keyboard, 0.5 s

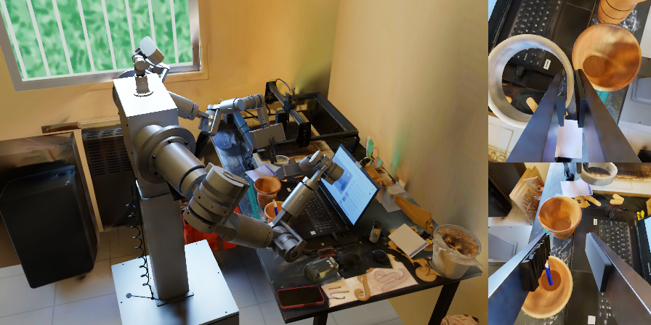R 190 1100 1501, -25 74 62, 93 0 37, 35. L 141 1161 1710, 24 88 -40, -84 -2 -54, 8. Camera 1356, 0 56 83, 100 0 0

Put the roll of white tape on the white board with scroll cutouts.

R> d4 r1 w92 k6 l3 L> a33 r25 s93 k5 e9 l4 x8
